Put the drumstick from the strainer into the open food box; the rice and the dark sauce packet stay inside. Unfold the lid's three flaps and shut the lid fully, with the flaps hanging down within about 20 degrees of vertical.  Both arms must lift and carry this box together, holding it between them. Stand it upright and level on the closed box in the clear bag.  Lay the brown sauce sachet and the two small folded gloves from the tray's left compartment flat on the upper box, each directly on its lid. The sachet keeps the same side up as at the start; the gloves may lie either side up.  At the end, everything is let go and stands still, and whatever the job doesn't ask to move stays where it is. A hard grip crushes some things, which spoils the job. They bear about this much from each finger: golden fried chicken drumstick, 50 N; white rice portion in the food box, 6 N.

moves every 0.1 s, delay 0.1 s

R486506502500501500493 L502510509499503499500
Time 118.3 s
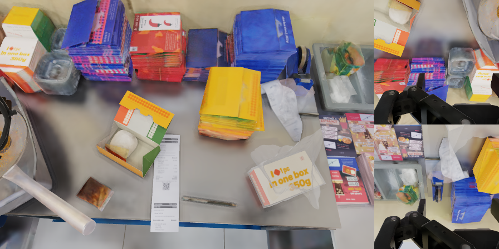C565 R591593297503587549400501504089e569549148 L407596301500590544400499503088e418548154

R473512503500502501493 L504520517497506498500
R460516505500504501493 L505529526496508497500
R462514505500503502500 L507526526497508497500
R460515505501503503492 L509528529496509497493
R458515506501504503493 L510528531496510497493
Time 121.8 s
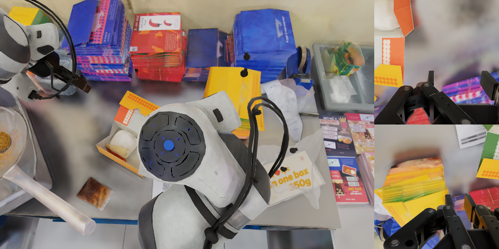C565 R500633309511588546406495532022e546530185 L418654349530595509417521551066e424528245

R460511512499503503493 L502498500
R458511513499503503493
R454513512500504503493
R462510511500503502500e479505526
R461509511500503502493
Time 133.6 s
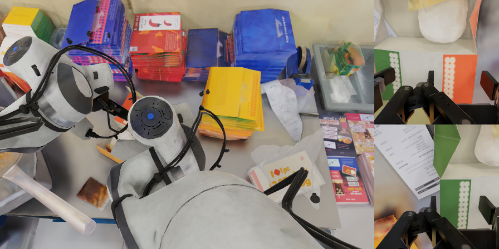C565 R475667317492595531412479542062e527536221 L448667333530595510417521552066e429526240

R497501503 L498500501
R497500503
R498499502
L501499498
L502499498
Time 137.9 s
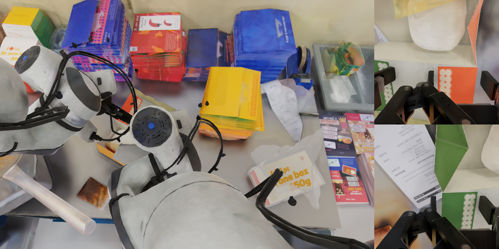C565 R474674318492594532412478542062e523540223 L448675333531594509417522552066e433530247

L498501499
L499501499
L499501498
L499501498
L499501498
L499501498
L499501498
L499501498
L499501498
R501501499499500500475 L499501498500500500471
R501501499499500500475 L499501498500500500471
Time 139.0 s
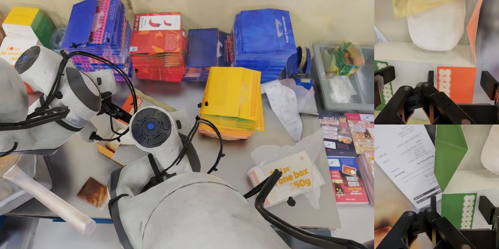C565 R474675318492594532412478542061e523540223 L448675333531595510417522552065e433530247

R501501499499500500477 L498501498500500500473
R501501499499500500489 L498503496499501500489
R501501498500499500492 L500504495498501500492
R501501498500499500492 L500504495498501500492
R501501498500499500492 L500504495498501500492
R501501498 L500504495
R501501498 L500504495
R501501498 L500504495
R501501498 L500504495
R501500499 L500502495
R501498499 L501500495
R501497499501499502490 L501499495497502497490
R501495499502498504490 L501497495496503495490
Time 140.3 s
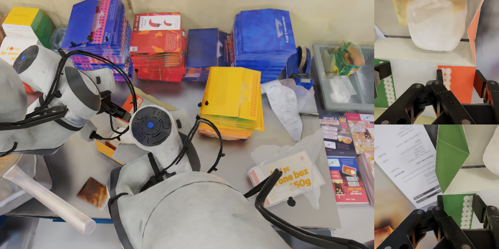C565 R474674318492594532412478543045e523540224 L447674334531594511417522551045e433530247

R500493498503497507490 L501495494494504490490
R499491497505496510490 L501493492492506486490
R500489496506496514490 L502491492490508482490
R500488496507495516490 L503490493490509479490
R502487498508494517490 L504489494490511477490
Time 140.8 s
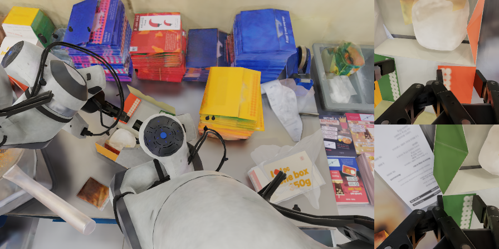C565 R473674317483592536414468539045e526539228 L446673333542591504420535550045e431530249

R503486498508494518490 L505489495490512476490
R503486498508493520490e524498533 L506490496490512477490
R504485498509493522490e513504529 L506490497490512478490
R504486498507495519490e509504522 L507492497493510484490
R504488498504496514490 L507494497496507490490
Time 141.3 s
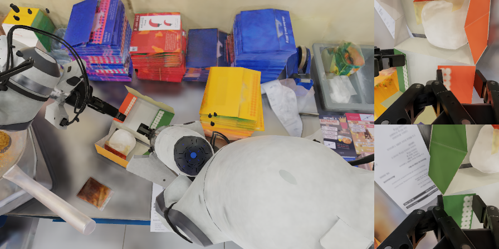C565 R473673317467584544418452530045e533538238 L445671332563577489436560549045e428535257

R503490500502498508521 L506495498498505495521
R502490498500499505521 L505495497499505497521
R501490497500499504522 L505495496499504497521
R500488497500499504510 L505494497499504497510
R497486497500498504500 L504492500499502498500
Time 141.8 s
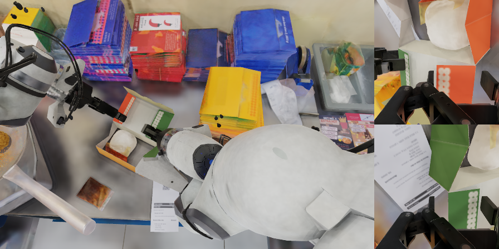C565 R474674317461580545420446528066e533540242 L446672331567573484442564550066e427537261

R497488496500498504500 L502492502
R498489496 L500494502
R499491496 L498496500
R499493496 L498498498
R499495497 L498499498
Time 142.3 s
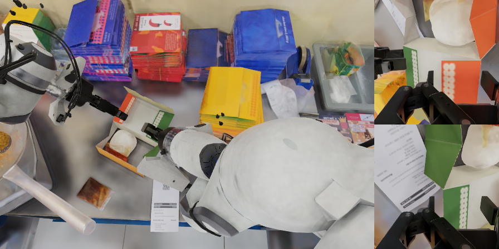C565 R474671317458578545422443526066e534540243 L448670332568571483444565551066e427537261

R500498498 L499499497
R507491494 L500498499502498508500
R512483490 L502496501506496514500
R512484491e511485481 L503495501506496513500
R514480489e514483477 L506492497508495513500
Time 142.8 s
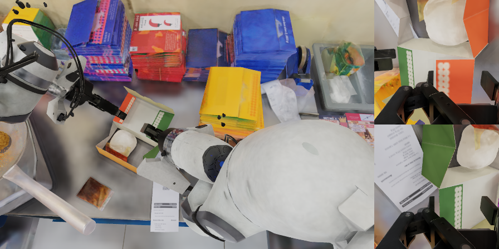C565 R474668315456578545423442526066e537537241 L446671334563576486439560552066e428536260

R514480490 L504492494508495513500
R511482489 L500493493508495513500
R508486490 L500493492506496510500
R505491494 L500492493508495513505
R504496498 L500492495510494517505
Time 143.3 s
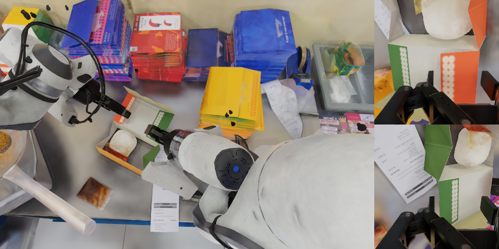C565 R478661311456578545423442526066e542532234 L448669335552585495429546554066e430532252

R502499501e495500492 L501492496512492521506
R501501502e491501493 L505489495513492521500
R499502503 L507489495513492521500
R498503503 L506490495513493521500
R497504503 L504493495513493521500
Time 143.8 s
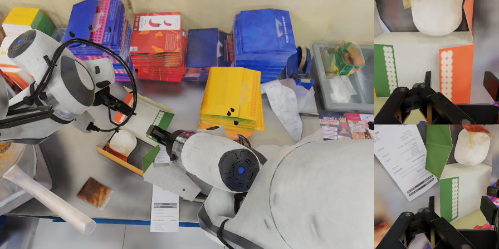C565 R479660310457578544423442526066e544530232 L447668337527596511416518552073e431528243

R498504504 L504495496514493520500
R499503505 L502498496512494516500
R499503505 L503499495511495512500
R498503504 L503500496511495512500
R497503504 L504500496508497508500
